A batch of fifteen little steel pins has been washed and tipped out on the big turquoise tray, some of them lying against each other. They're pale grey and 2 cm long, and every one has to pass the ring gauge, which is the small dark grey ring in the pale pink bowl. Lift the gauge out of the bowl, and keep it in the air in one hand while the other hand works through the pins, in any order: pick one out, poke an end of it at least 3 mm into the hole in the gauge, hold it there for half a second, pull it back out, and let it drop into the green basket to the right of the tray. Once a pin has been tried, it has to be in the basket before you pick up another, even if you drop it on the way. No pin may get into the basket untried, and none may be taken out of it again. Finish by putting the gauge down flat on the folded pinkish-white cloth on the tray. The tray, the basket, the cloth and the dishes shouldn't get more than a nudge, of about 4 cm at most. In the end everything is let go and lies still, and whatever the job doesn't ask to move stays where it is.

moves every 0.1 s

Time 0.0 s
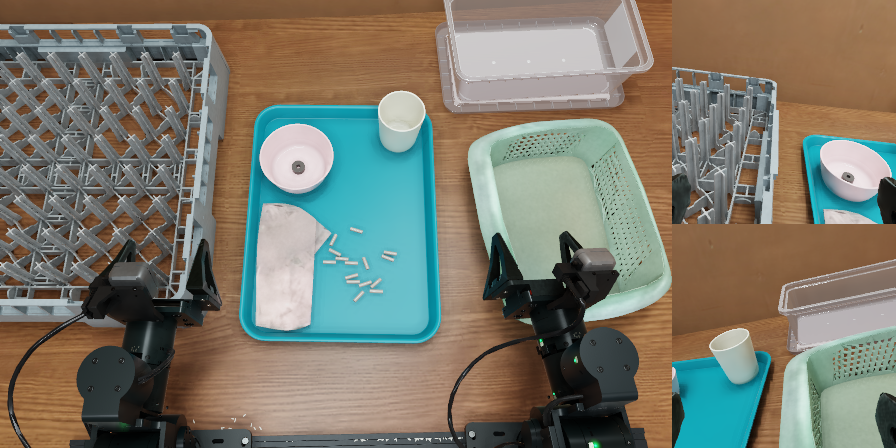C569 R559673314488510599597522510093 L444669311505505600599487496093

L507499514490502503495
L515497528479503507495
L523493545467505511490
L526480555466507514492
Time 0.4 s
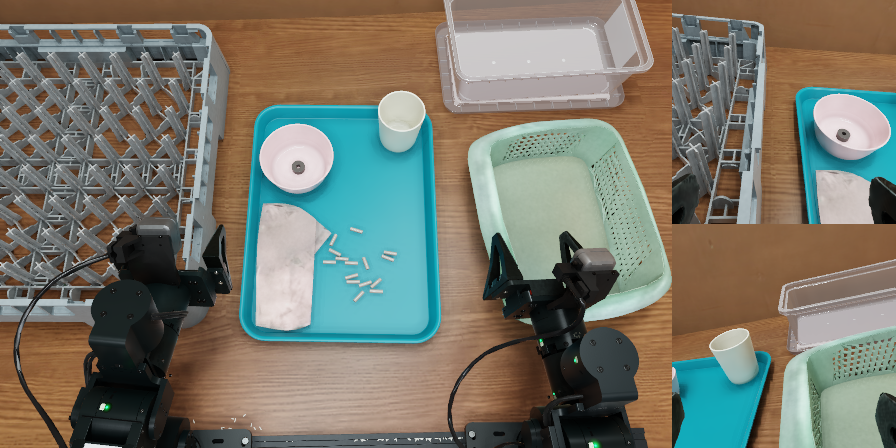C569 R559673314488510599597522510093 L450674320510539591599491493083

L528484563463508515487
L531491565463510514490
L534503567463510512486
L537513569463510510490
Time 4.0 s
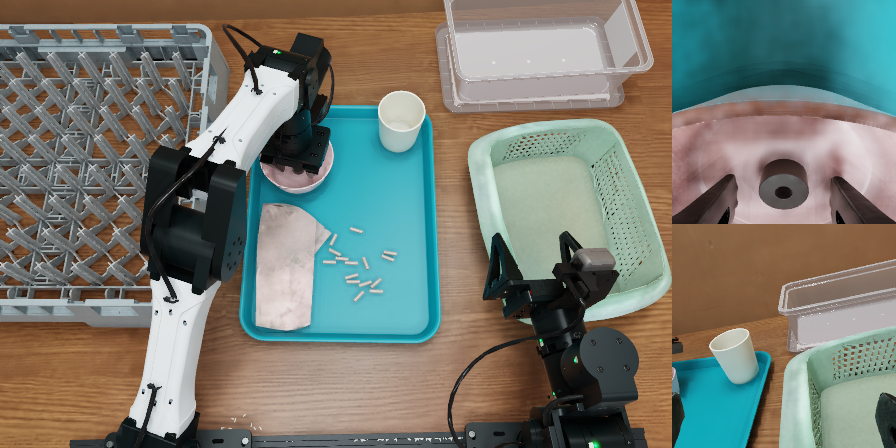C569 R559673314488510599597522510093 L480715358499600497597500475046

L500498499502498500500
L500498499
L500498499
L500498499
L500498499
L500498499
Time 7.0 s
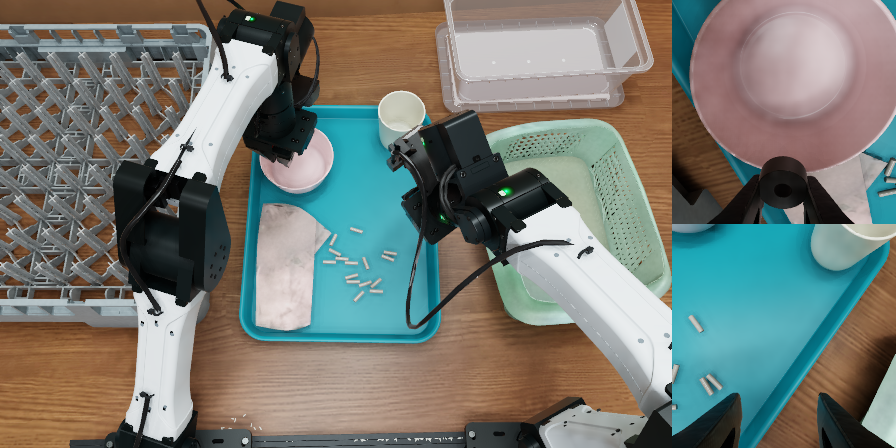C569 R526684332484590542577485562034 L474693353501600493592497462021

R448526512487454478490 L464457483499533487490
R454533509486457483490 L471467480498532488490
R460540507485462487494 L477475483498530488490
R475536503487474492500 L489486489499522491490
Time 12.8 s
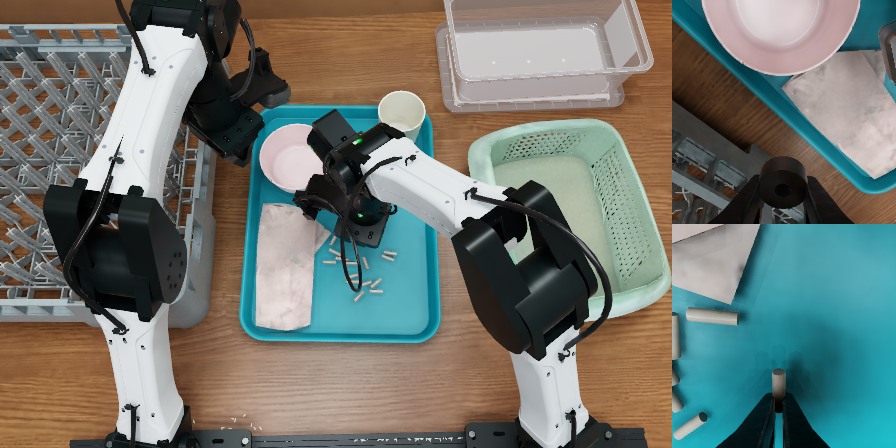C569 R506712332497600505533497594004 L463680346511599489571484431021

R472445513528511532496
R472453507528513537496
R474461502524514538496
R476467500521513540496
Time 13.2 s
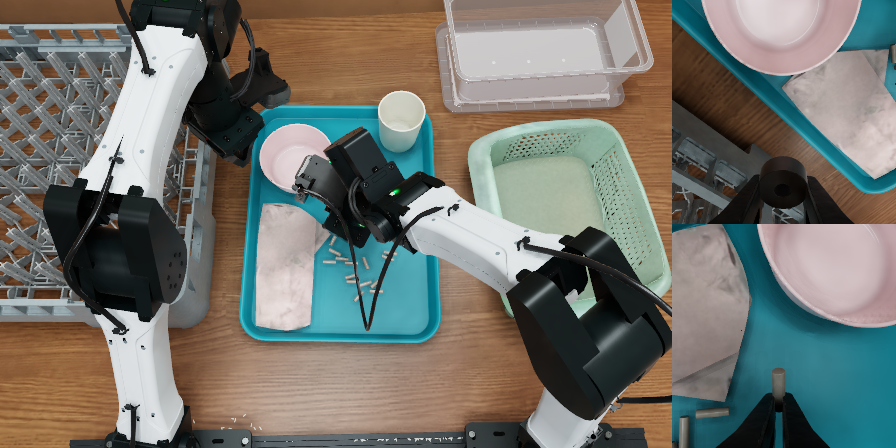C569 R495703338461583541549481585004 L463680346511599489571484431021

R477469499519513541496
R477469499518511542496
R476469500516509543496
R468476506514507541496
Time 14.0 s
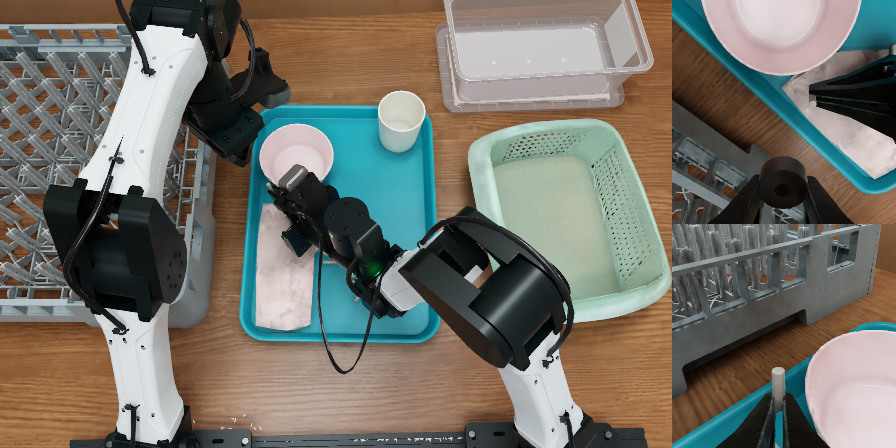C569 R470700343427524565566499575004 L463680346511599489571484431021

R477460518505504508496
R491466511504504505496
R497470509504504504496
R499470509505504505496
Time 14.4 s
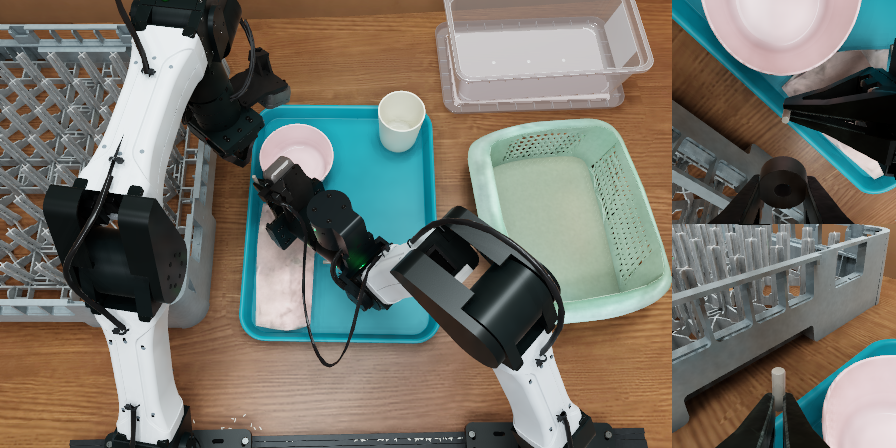C569 R466699344428524565567501574004 L463680346511599489571484431021

R499468509506503505496
R498468509506503505496
R498468509506503505496
R499470507505503505496
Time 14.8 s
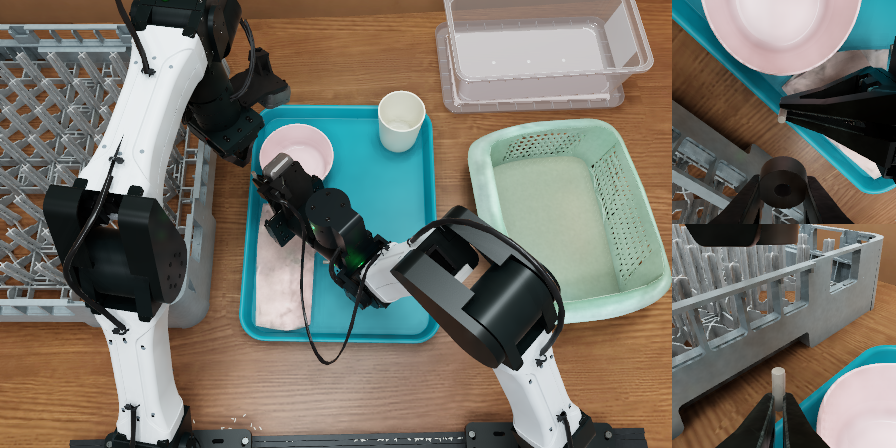C569 R466697346429522567568500573004 L463680346511599489571484431021

R500474505504502504496
R499479503504501503496
R499488501502500502496
R500497500
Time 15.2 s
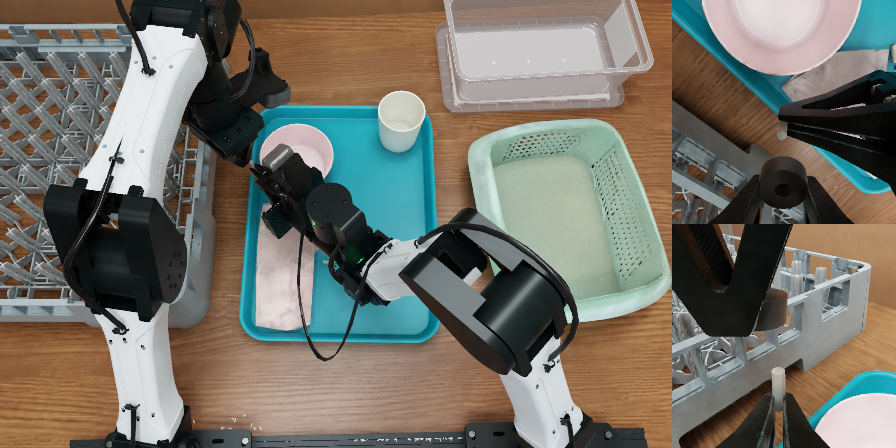C569 R466691347429518568569500572004 L463680346511599489571484431021

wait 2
R497498499
R494496498
R493495498
R494496498
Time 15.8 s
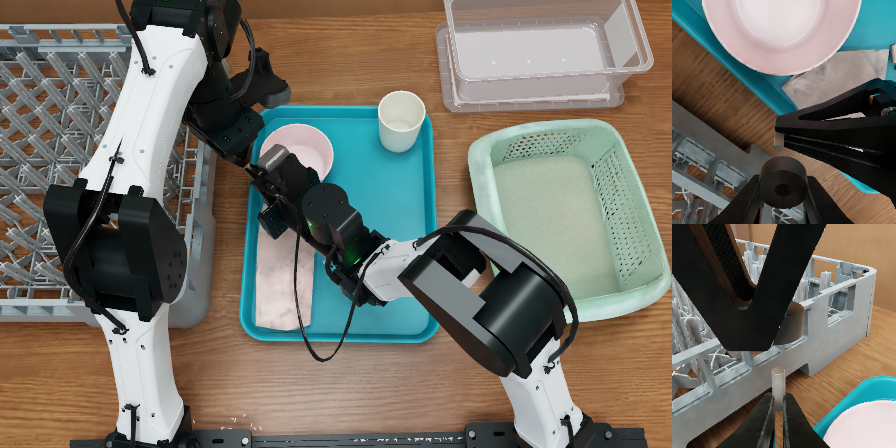C569 R464690346428517568569500573004 L463680346511599489571484431021

R498498500
R499500500
R500501500
hold
R501500500
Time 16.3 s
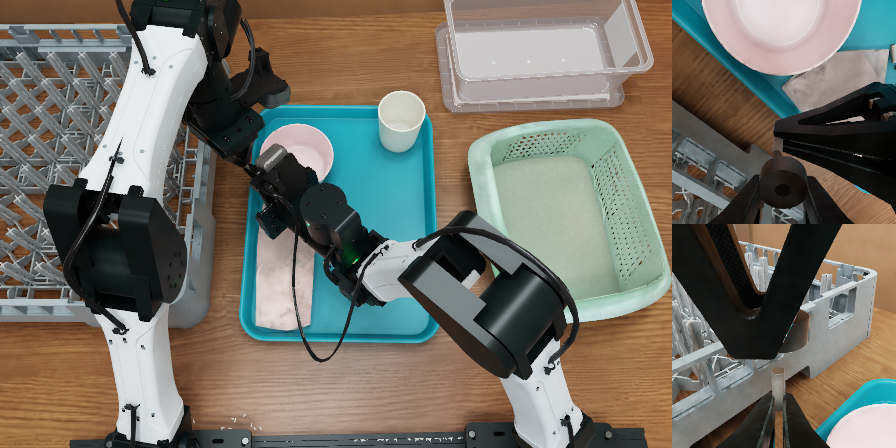C569 R464690346429517568569500572004 L463680346511599489571484431021

R503498500500500499496
R503495500
R503495500501500499496
R503496500
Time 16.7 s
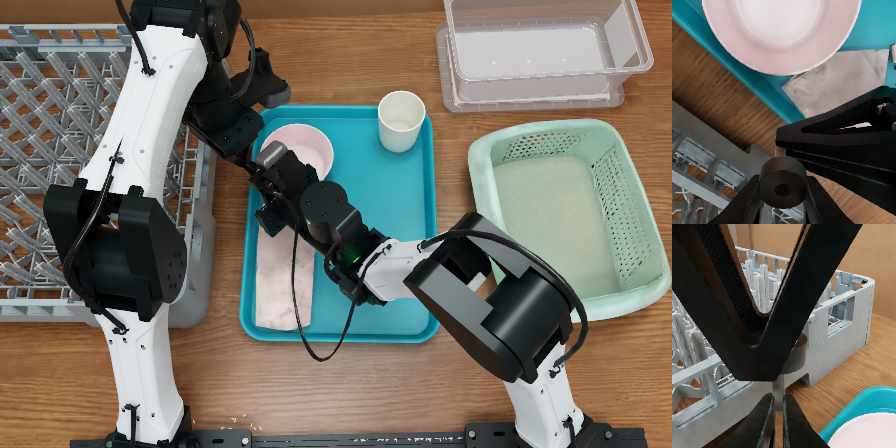C569 R464687346429516568569500572004 L463680346511599489571484431021

R503498500501500499496
R503498500
R503497500501500499496
R501495500502500500496
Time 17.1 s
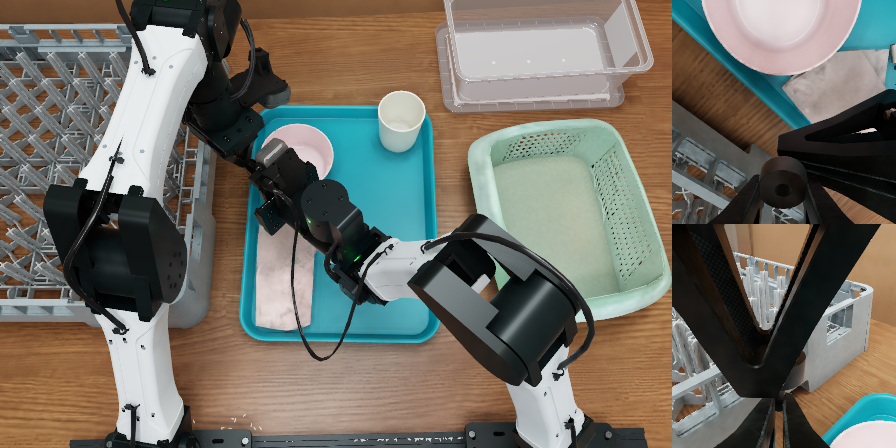C569 R464685346428514568569500572004 L463680346511599489571484431021

R500494499
R500497499
R500498499
hold
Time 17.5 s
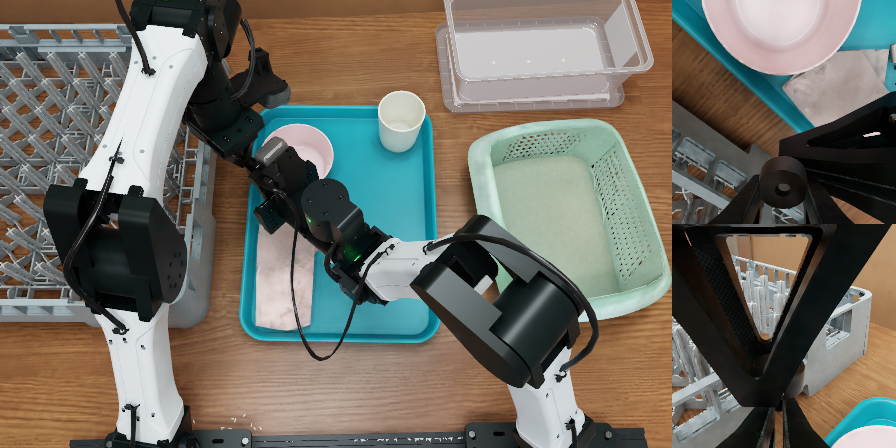C569 R464684346428514568569500572004 L463680346511599489571484431021

hold
hold
hold
hold
hold
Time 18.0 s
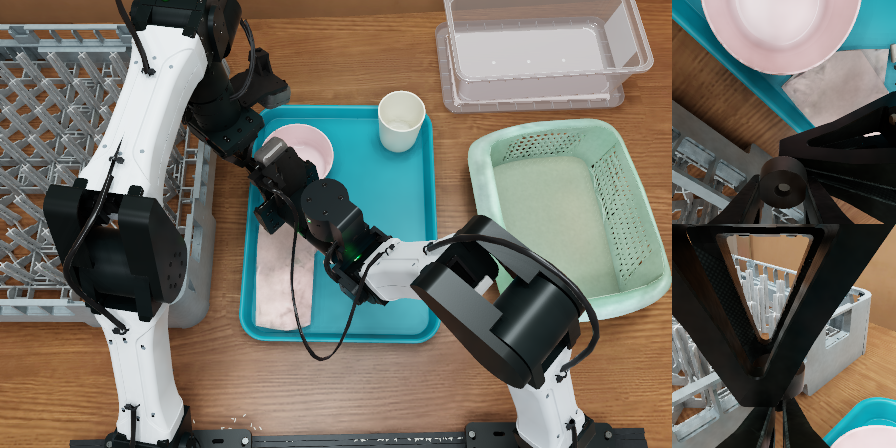C569 R464684346429514569569499572004 L463680346511599489571484431021

hold
hold
hold
R500503499499499499496
R501507499498499498496
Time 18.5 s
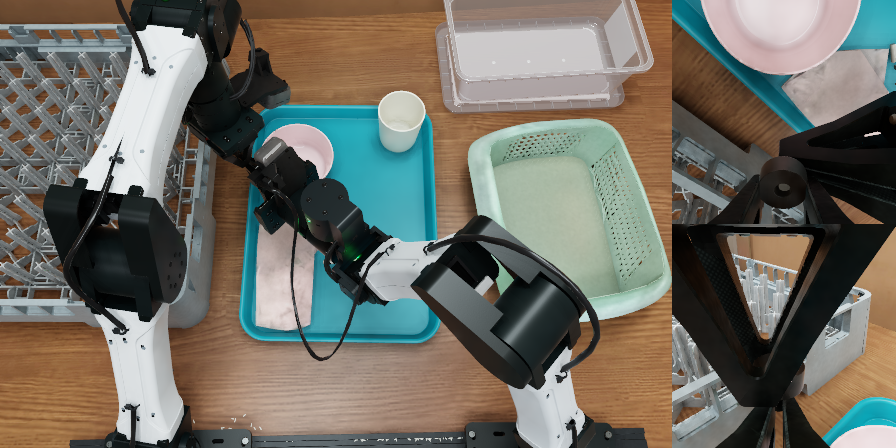C569 R464684346429515569569499572004 L463680346511599489571484431021

R501512498496499497496
R501517498495499495496
R502521498494500494496
R503521498494500494496
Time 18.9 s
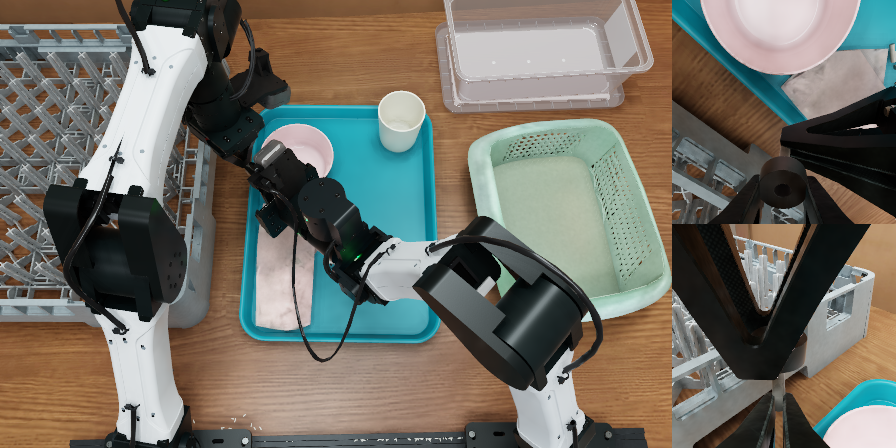C569 R465688345430522568569499572004 L463680346511599489571484431021

R525513498487504497496
R548506498479508500496
R572498498472514504496
R585498501467519507496
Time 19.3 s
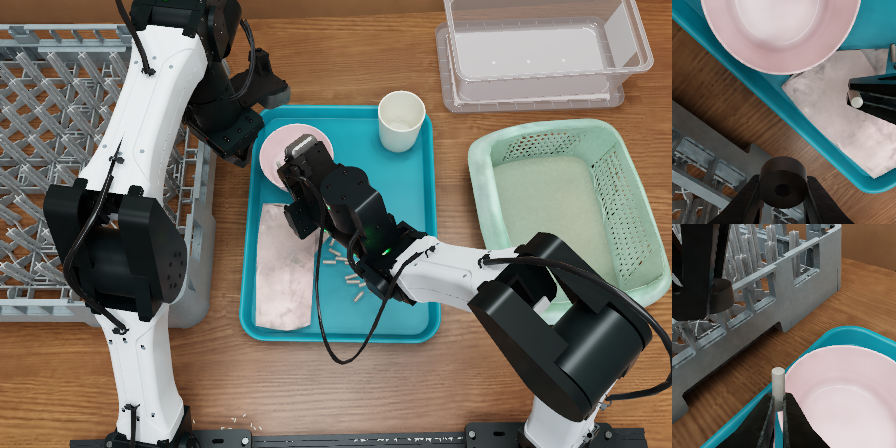C569 R481687344438539568576509564004 L463680346511599489571484431021

R587502498465522508496
R585504495466524509496
R583503495468526509496
R583503495469528508496
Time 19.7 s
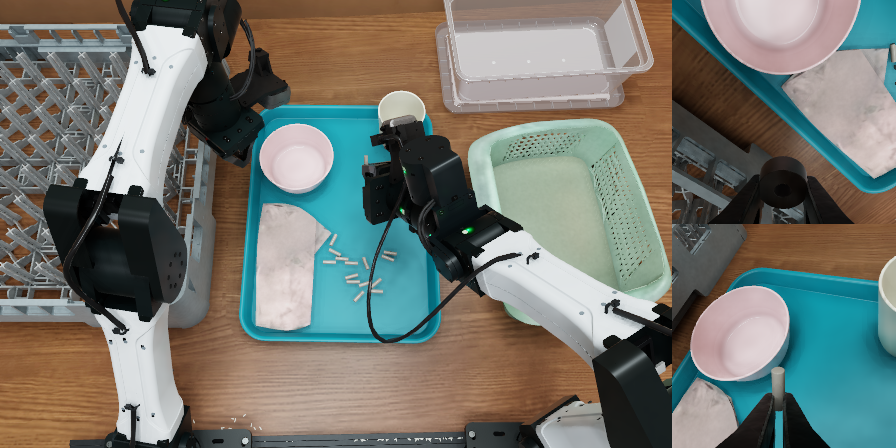C569 R511685343456562565590529533004 L463680346511599489571484431021

R582502496472531508496
R579495501476532508496
R579488504481534507496
R580488505483535505496
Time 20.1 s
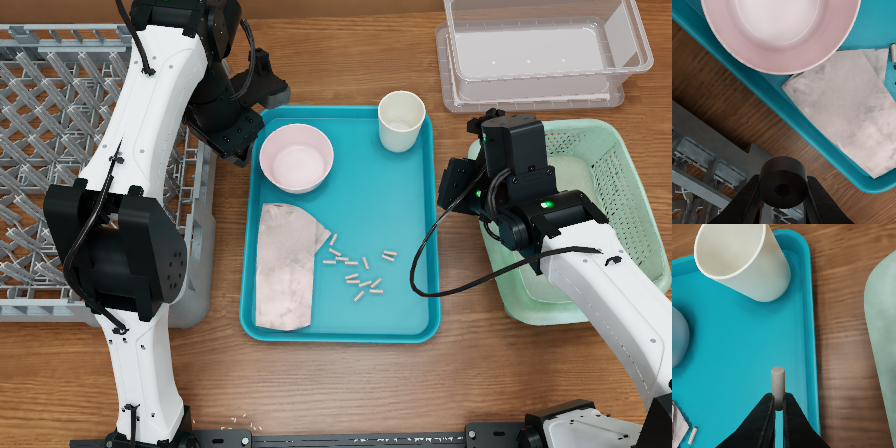C569 R540684340477579557593534490004 L463680346511599489571484431021

R581490504486537504496
R583491504487538502496
R576493503490536500496
R570496505492533499496
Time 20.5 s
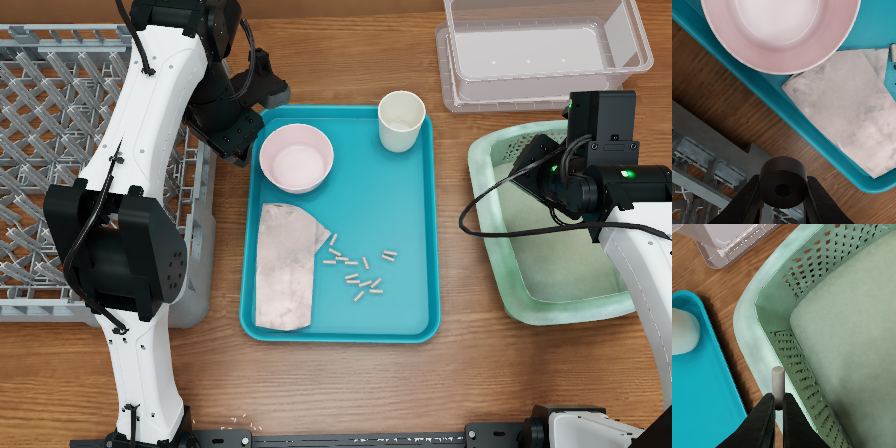C569 R565678340496585553582533453004 L463680346511599489571484431021

R531516499490518499517
R498535494487504500517
R487535494488499501512
R492531494489500501500
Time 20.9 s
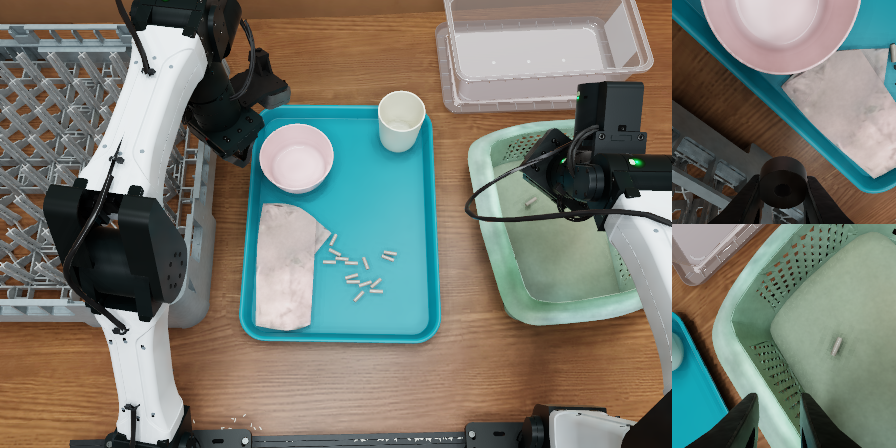C569 R567679340500587549580530447020 L463680346511599489571484431021

R500527493491503500500
R502525494491503500500
R502525494491503500500
R503525494492503500500
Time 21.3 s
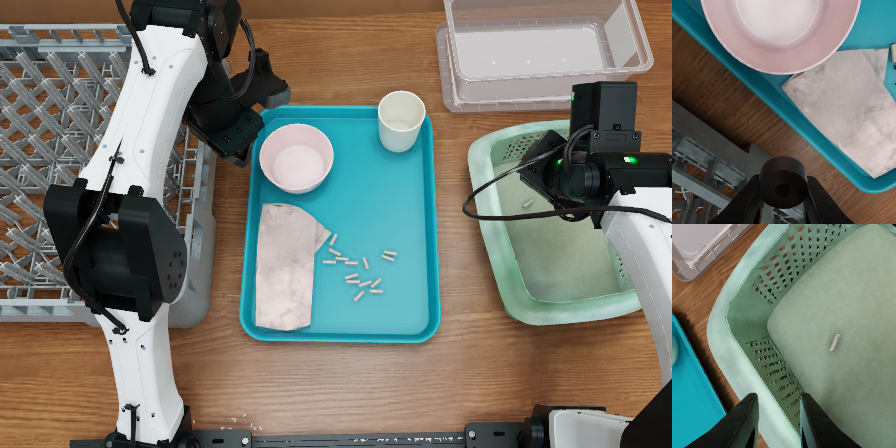C569 R567682340500589546579528446020 L463680346511599489571484431021

R502520494493502500500
R502511496496501500500
R501504499
R501502499
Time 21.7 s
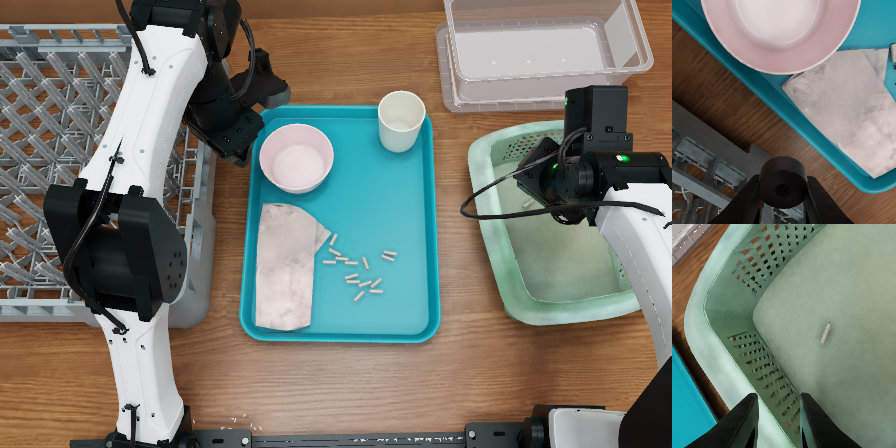C569 R567685338501590543579526444020 L463680346511599489571484431021

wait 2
R483502490496501501500
R466502480493501501500
R444502471490502501500
R434500466490505501500
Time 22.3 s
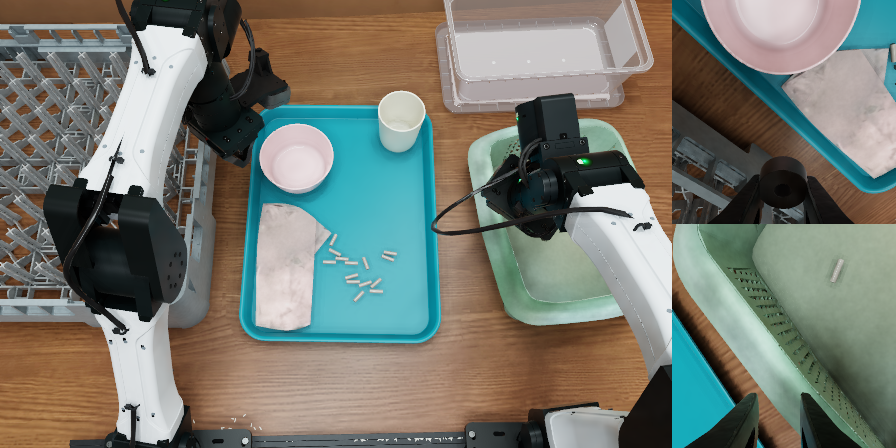C569 R557688331500595532580519443020 L463680346511599489571484431021

R430502465491507502500
R430505469492510502500
R431515471491511502500
R431521473491512502500
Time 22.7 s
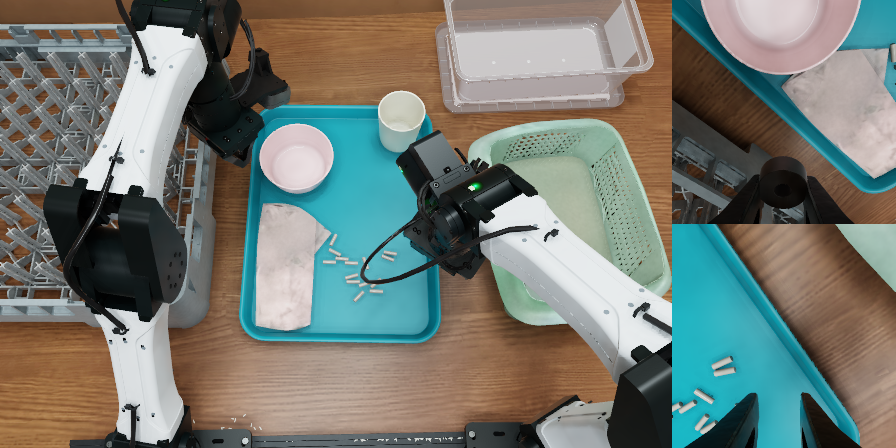C569 R530695315502599514580507441020 L463680346511599489571484431021

R431526472491512503500
R429527471491511504500
R436529474491510505500
R441529479492509506500
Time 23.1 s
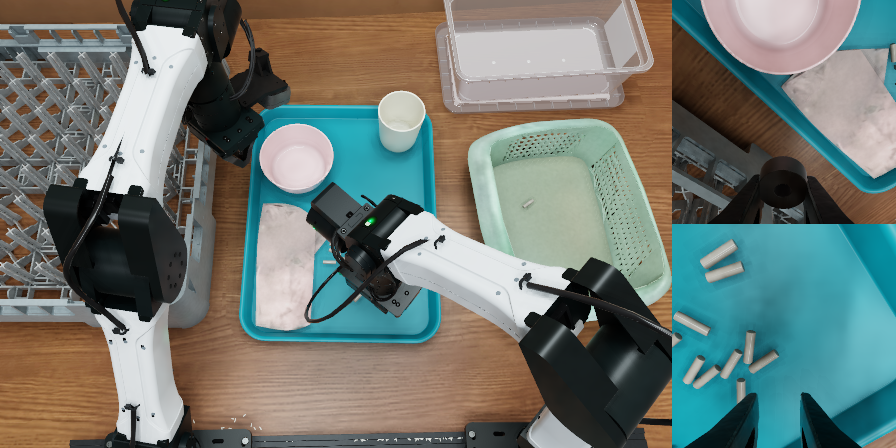C569 R511708303505600502577497436020 L463680346511599489571484431021

R461522490495508506500
R475515497498506505500
R485508503500504505500
R488507502501502504500
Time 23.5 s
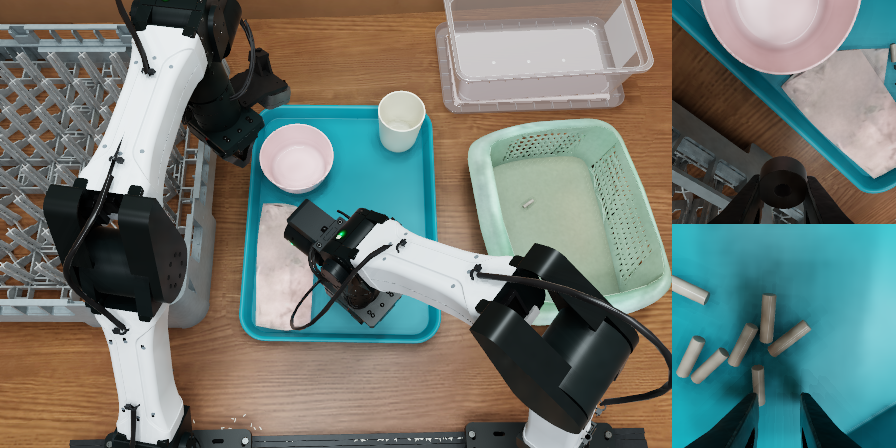C569 R506714302504600499574497432020 L463680346511599489571484431021

R491507500500501504500
R494507498
R496506497
R495503497
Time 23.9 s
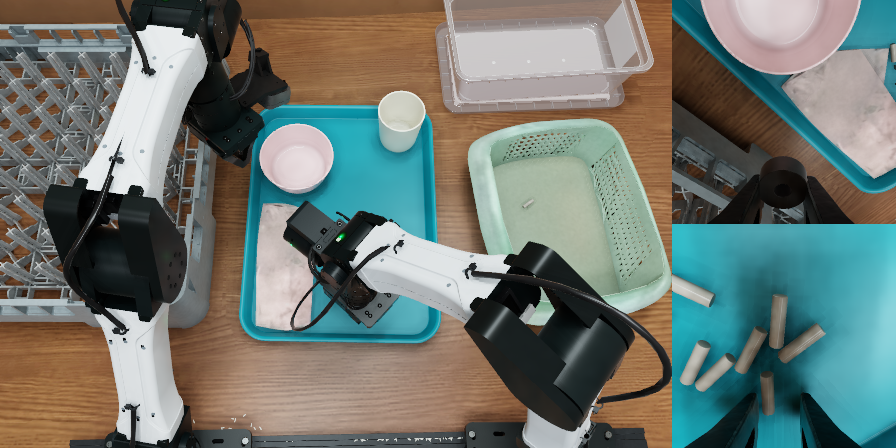C569 R504716302502600500573499432020 L463680346511599489571484431021

R495502498
R495502498
R495502498
R495502498
R495502498
R496502498
R497501498
R497502498
R497502498
R497501498
R498501498
R498501498
R498501498
R498501498
R499501498
R499501498
R499501498
R499501498
R499501498
R500501498
R500501498
R500501498
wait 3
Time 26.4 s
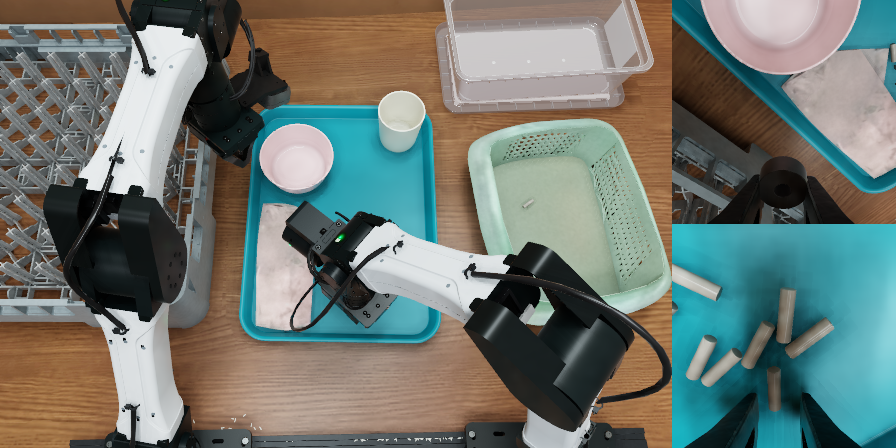C569 R503716302501600500573500432020 L463680346511599489571484431021

R500501499499500499479
R500501499499499499479
R502501500500500499495
R502501501
R503501501
R503501501
R501497502501500500496
R500492503502500501496
R498485505504500503496
R496477507506500506496
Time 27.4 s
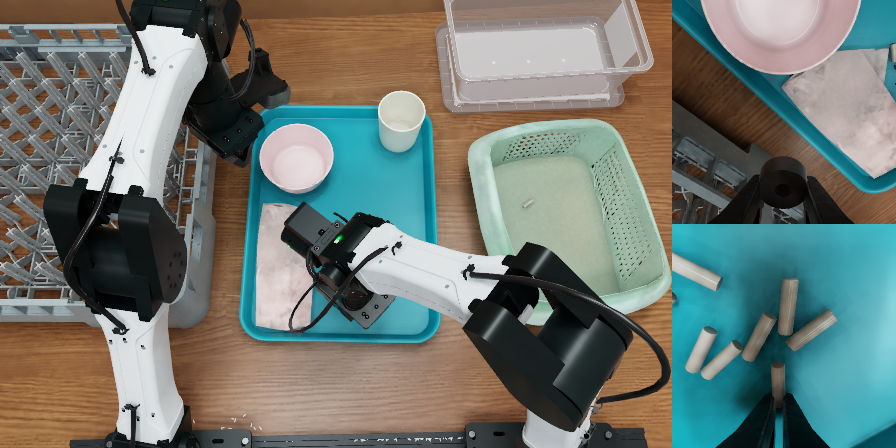C569 R503716301500600499573500432004 L463680346511599489571484431021

R494464510508497507496
R493450514510494509496
R487449527520482514496
R480452538529471519496
